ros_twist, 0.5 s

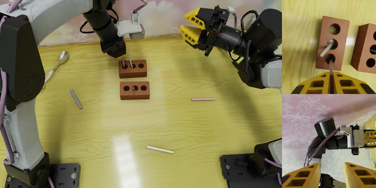R 340 -102 248, 46 89 6, -14 13 -98, 30. L 357 78 107, -6 -33 -94, -97 -21 13, 3. Camera -44 45 634, 43 -4 -90, -5 -100 2

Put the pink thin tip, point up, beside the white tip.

right_twist: {linear: {x: 0.000, y: 0.000, z: -0.001}, angular: {x: 0.00, y: 0.00, z: 0.00}}
right_gripper: {position: 0.031}
left_twist: {linear: {x: 0.003, y: -0.002, z: -0.024}, angular: {x: 0.03, y: 0.05, z: -0.01}}
left_gripper: {position: 0.000}
